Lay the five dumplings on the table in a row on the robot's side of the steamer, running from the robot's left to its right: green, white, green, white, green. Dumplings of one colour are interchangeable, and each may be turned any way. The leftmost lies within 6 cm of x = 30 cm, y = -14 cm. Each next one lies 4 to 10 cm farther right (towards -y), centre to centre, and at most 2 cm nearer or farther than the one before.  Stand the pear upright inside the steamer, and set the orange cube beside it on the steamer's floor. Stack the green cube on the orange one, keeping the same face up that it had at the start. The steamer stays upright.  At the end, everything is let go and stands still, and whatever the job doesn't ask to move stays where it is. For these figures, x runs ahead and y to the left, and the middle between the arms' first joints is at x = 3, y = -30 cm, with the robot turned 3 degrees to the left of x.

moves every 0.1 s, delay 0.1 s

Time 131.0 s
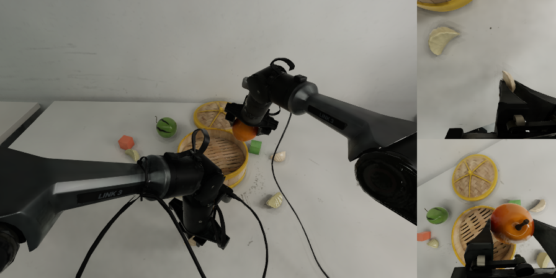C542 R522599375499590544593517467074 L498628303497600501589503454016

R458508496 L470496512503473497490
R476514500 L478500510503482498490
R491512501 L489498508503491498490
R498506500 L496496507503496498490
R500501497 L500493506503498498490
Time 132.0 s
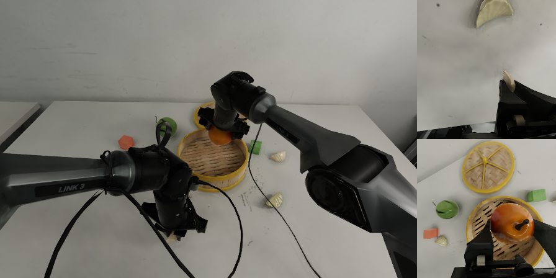C542 R511603375501590543593515466074 L488628306498600503597503478016

L500498502
hold
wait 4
R500510500498500499490 L500507501
R499521499497500498490 L500514501
R500530503496500498490 L500519500
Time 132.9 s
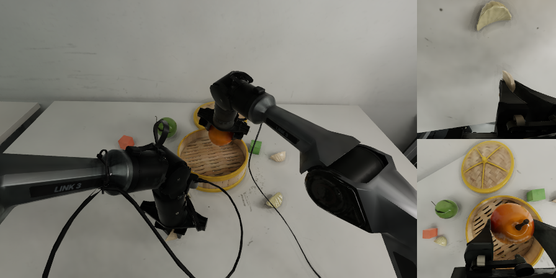C542 R511604374502591542593514466074 L489628307499600505598502478016

R500535507496500498490 L499522498
R500529508 L499520498
R499520507 L499516498
R500509506 L498511498
R500503506 L498508497
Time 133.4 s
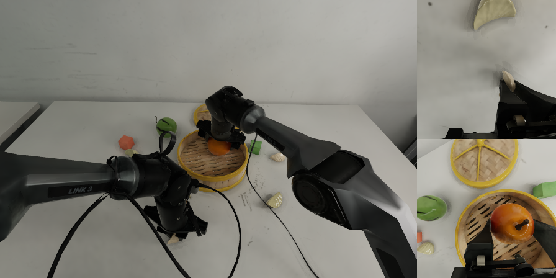C542 R510615375505593538593510465074 L489633307500600505598501478016

R500501506 L498506497
R501501505 L498506497
R501502505 L498506497
R501503504 L498506497
R501503504 L498505497
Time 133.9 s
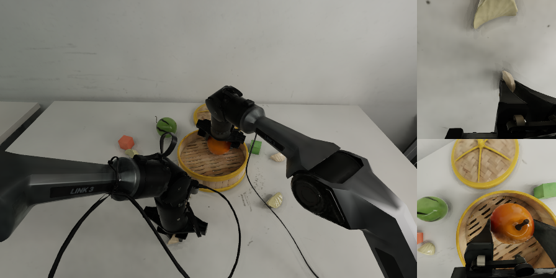C542 R510615376504592538593511465074 L489634307499600504598502478016

R500502502 L499503499
hold
hold
hold
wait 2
R500500500500500500521 L500499500500500499539
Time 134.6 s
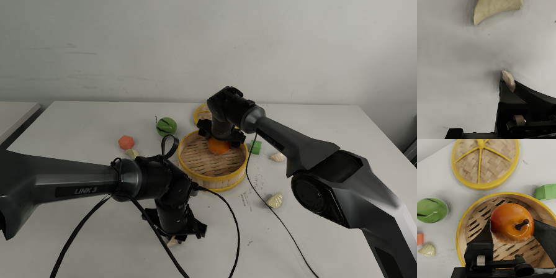C542 R510615376503592539593511465074 L488635307498600504598502478016

R500500500500500500521 L500499500500500499539
R500492497501500500516 L500489500500500500529
R500484493 L500479499500500500510
R503468487502501502500 L494465509500496500500
R506453482504502504500 L487454518501492500500
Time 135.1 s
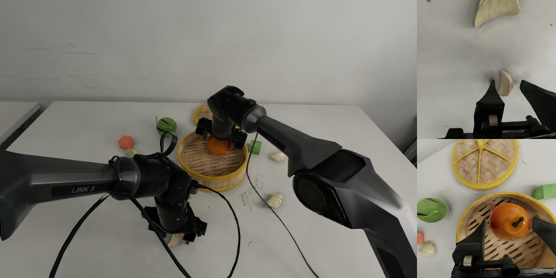C542 R511612375503592539593512465093 L489631308499600504598502479054

R518450480501508506500 L475456535502484500500
R528452481499513508500 L465463546503477500500
R545468484495520510500 L459474555504471500500
R562482488492525511500 L457481558504467500500
R571496492489530511500 L457490559504464500500
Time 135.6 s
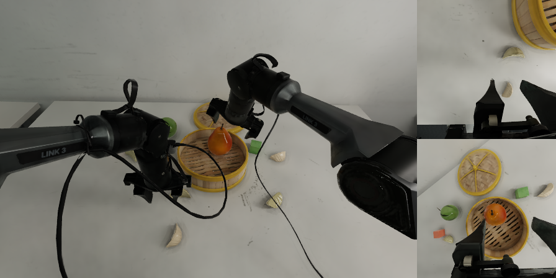C542 R524594371499592539583522449093 L475617329498599510599501512054

R573505495488531511500 L457495558504463499500
R570513496488531510500 L457498559504463498500
R567519496488530509500 L457499559505463498500
R558529498489527507500 L457500559504465498500
R550537499490523506500 L458501559504468497500
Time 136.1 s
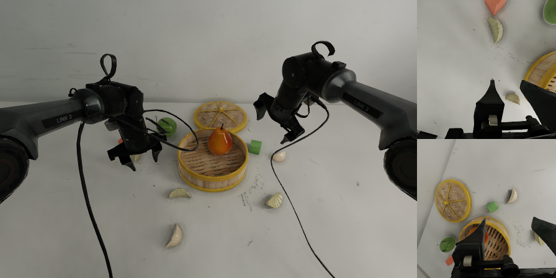C542 R556598374500596527551523417093 L455617355494598516579495561054

R532546501489515503500 L462504552503474497500
R518552503489508501500 L466507546502479498500
R506544503491503500500 L479513529501488499500
R500531503494501500500 L488516516500494499500
R500514503 L497511505
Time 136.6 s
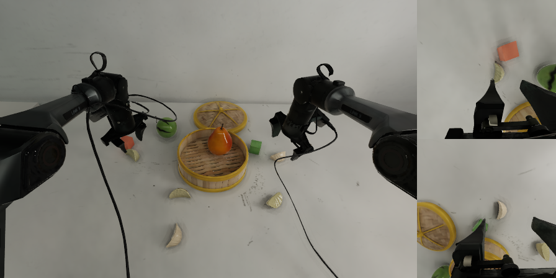C542 R565617374502599513539511409093 L441622372491598517559492580054

R500504502 L500503503
L501497503
L502496503
L502496502
L502496502
L501496502
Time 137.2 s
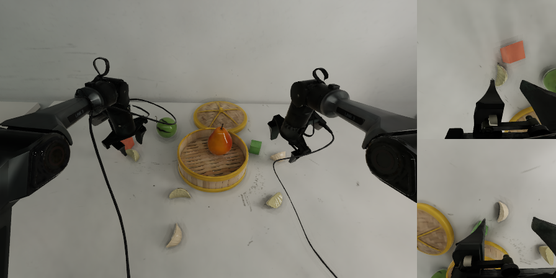C542 R565618375502599513539511409093 L441624372491598516559492580054

L501497502
L501497501
hold
hold
R501510500498501499460 L500508502498500500500
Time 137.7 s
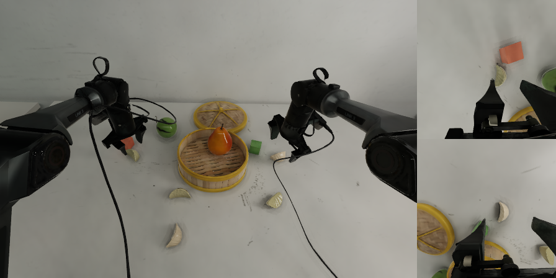C542 R565618375501599513539511409093 L441624372491598517559492580054

R501520501496502499460 L499518503496501500500
R502527502495502499475 L499526503495501501500
R502529501495502499494 L499533499493501501500
R502522500497501499500 L499527497494501501500
R502514500 L499520497496501500500
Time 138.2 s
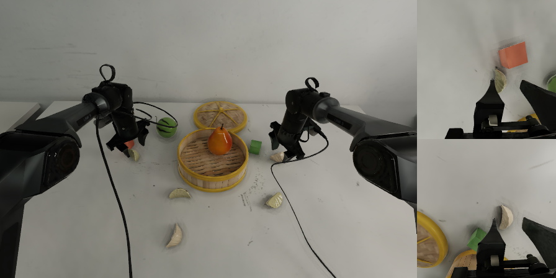C542 R566628376503600507538506408054 L442631375491599514559494580054

R501506501 L499511497
R501503501 L499506497
R501502500 L499506497
R501502500 L500506497
R501502500 L500506497
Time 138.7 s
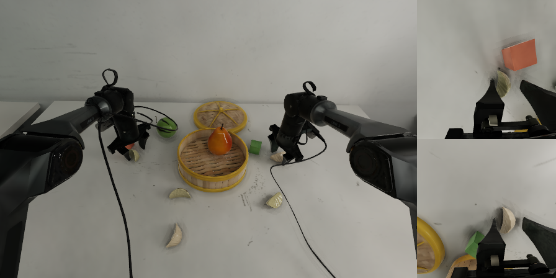C542 R566630376502600508538506408054 L441633375491599513559495580054

L500506497
L500505497
L499504497
L499503498
hold
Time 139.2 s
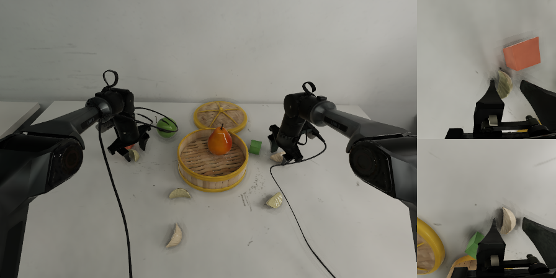C542 R566630376502600508538506408054 L441634374491599512560496580054

hold
hold
hold
R500500499500500500460 L500500500500500500460
R500500499500500500460 L500499500500500500460
R500500499500500500460 L500500500500500500461
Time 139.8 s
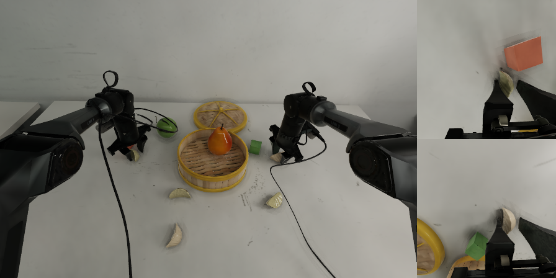C542 R566630376503600508538506408020 L441634374491599512560496580021

R500499500500500500479 L500500500500500500480
R498490495500499500484 L502492497500500500482
R495481491500498500484 L503483493500501500482
R483476472499491500484 L509480477500506500482
R471474455499483500490 L514477463500511500490
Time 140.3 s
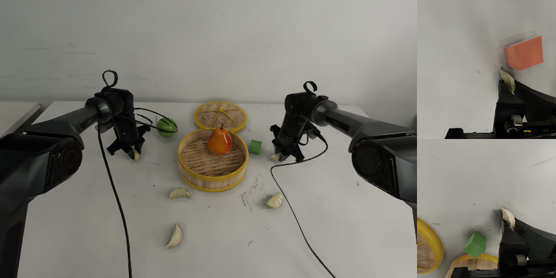C542 R566627373503600507539505408016 L441632371491599510561497579020

R459478441499473500490 L522480449500519500490
R452483437500466501490 L530484443502525500490
R450487435501461501490 L533489438502531500490
R450490434501458501490 L533492437502533499490
R450492433501458502490 L532495436503535499490
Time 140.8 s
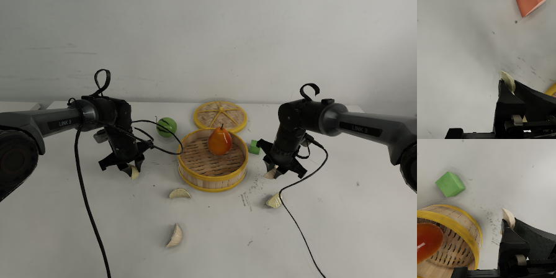C542 R547621345501600505575502434016 L451628346495599510584499554020

R450494433501458502490 L531496436503535499490
R450497432502460502490 L531499436503533499490
R450500432502462502490 L531500436503532499490
R455507439502470503490 L528504443504526499490
R460513447501476503490 L525506450504521498490
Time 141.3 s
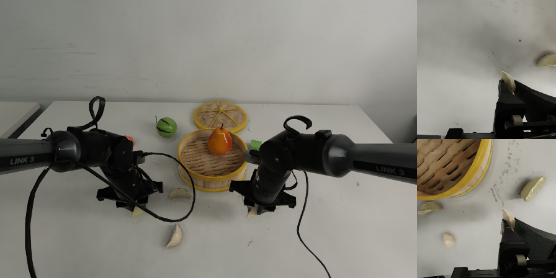C542 R526621314497600505599504484016 L464628318501599511599498511020

R473519466501486503490 L519510467503512498490
R483522482501494502490 L513512480503507498490
R491518494 L509510492502503499490
R494516497 L506508498
R496509498 L504504501
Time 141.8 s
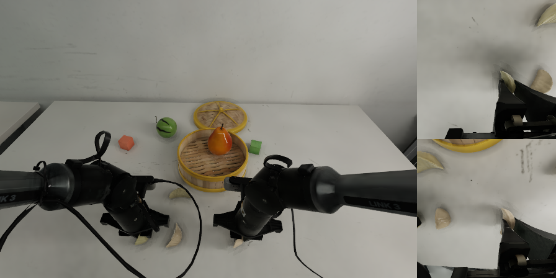C542 R519628306494600506600506495016 L469632309504599513600496500020

R497505498 L503503500
R498502498 L502502499
R498502498 L502502499
R498502497 L502502499
R498502497 L502502499
R498502498
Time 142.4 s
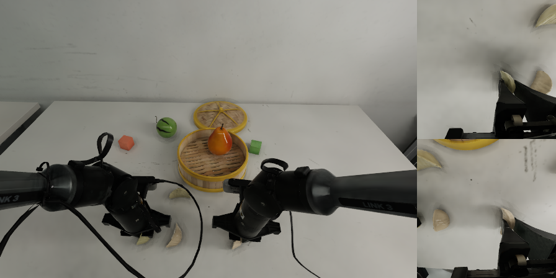C542 R519629305494600506600506495016 L470633309504599513600496500020

hold
hold
hold
hold
R500499500500500500538 L500499500500500500538
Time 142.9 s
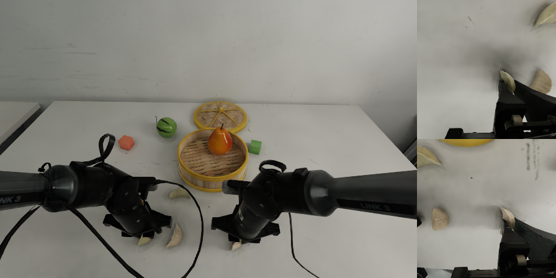C542 R518629305494600505600506496016 L470633308504599513600496500020

R500499500500500500538 L500499500500500500538
R501492499500500500529 L498490500500500500528
R502485499500500500509 L497480500500500500509
R508474503499504500500 L490470514501501500500
R513465507498508500500 L483463528503502500500
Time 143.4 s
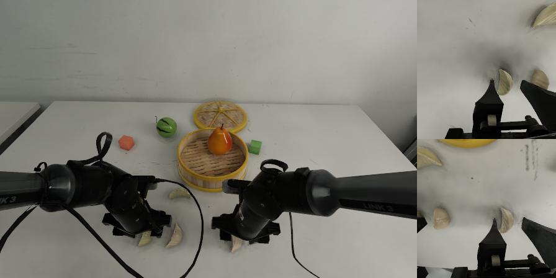C542 R519627305494600505600506495053 L470630309504599514600496500056

R524466518497517500500 L474466547505505500500
R533471526495525500500 L468471557506506500500
R538481531494531499500 L466479563506508500500
R539487532494534498500 L465486564505509500500
R539492533494535498500 L465489565506510501500
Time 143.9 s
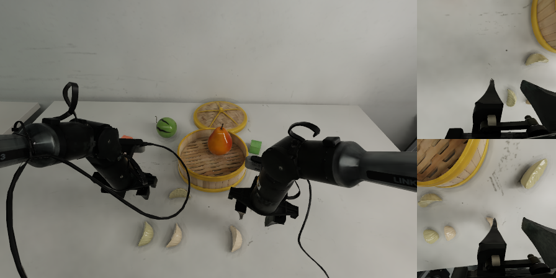C542 R532618317497600503593504463053 L458619333506597522600496492056

R539496533494534498500 L466491565506510501500
R537499530495529498500 L466492565506509501500
R534501527496524498500 L466492565506509501500
R525504519497516498500 L466493565506509501500
R518507513498509498500 L467494564506508501500
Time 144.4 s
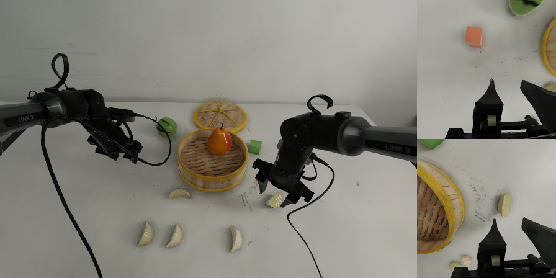C542 R547619331499600498572499431053 L445618362507595530598499479056

R510504506498504499500 L470498557505507500500
R506501503 L474500551503505500500
R504498503 L483506535501504500500
R503497503 L491510521
R503497503 L496507508
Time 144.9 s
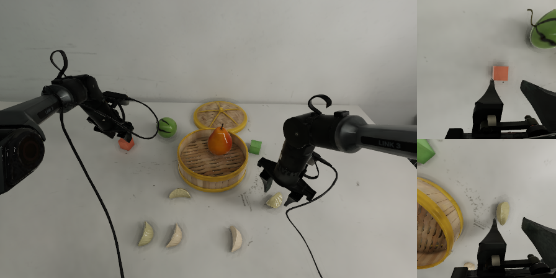C542 R549621332500600497570497429053 L435621382508594534596501473056

R503497502 L498501503
R502498501 L499495501
R501499499 L499493500
L498493500
L498494500
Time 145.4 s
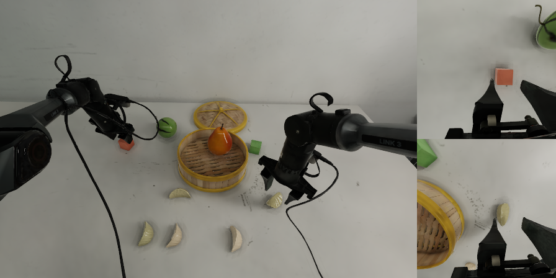C542 R549620333500600497569497428053 L435623383508594533596501473056

L499494500
L500496500
L499497500
L498498500
L499498500
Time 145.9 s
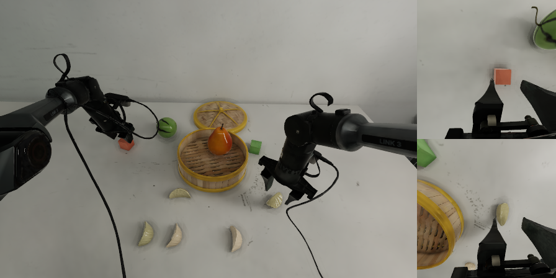C542 R549620333500600496569497428053 L436622383509594533596500472056

L499498500
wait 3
R500510500 L500508503
R500520500 L501519506501499499500
R500527500 L502526509
R500531501 L502533510
R500525501 L502531507
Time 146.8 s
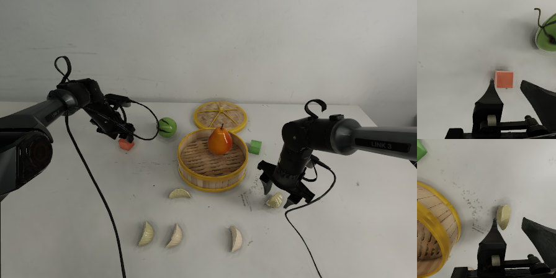C542 R550627333501600495569496428053 L436626385510593534596500473056

R500518501 L502524506
R500511500 L502515504
R500506500 L501509504
R500504500 L501506503
R500504500 L501506503
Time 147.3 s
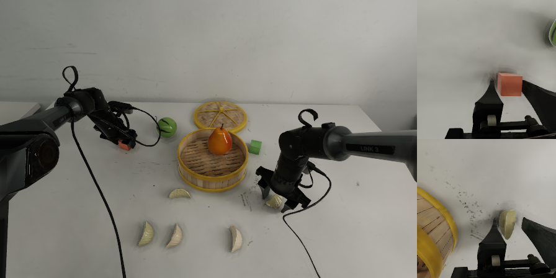C542 R550630333501600496569496428053 L436631385510594534596499473056

R501504500 L501507503
R501503500 L501506503
R500503499 L501506502
R500502499 L501504501
hold
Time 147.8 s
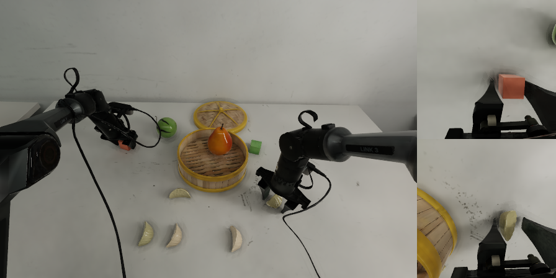C542 R550631333500600496569497428053 L435632386510593534596500474056

hold
hold
hold
R500500500500500500460 L501500500500501500460
R500500500500500500460 L500500500500501500460
R500500500500500500461 L501500500500500500460
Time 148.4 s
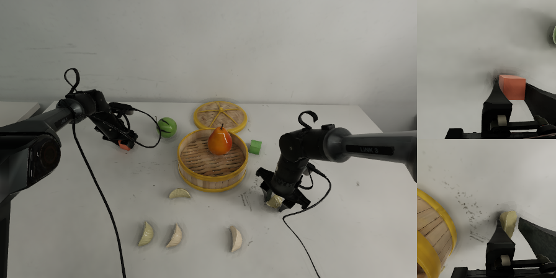C542 R550631333500600496569497428025 L435632386510593534596500473028

R500500500500500500476 L500500500500500500474
R500491499500500500476 L499489496500500500474
R499483498500499500476 L499477493500500500474
R495477489500491500490 L512463483500501500490
R490472481501483500490 L524450475499502500490
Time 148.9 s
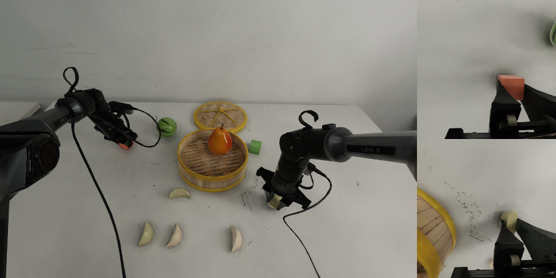C542 R550629332500600496570497429025 L436628385510593535596500473028

R485476471501473499490 L546452468499505500490
R483483463500466499490 L561460464499507500490
R483490460499463498490 L571472462498508501490
R484492461499461498490 L573480462498508501490
R484494464500465499490 L573484464499508501490
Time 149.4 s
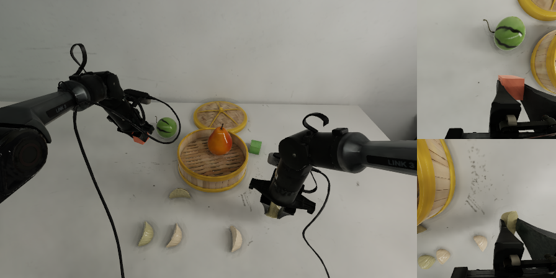C542 R541623317502600497594497465025 L461613373514593533593500463028

R485496466501468499490 L572486465499508500490
R488500474501478500490 L572487468500507500490
R490503482501485500490 L573488469500506501490
R493501492502492501490 L566493472500505501490
R496498498502496501490 L559496476500504501490
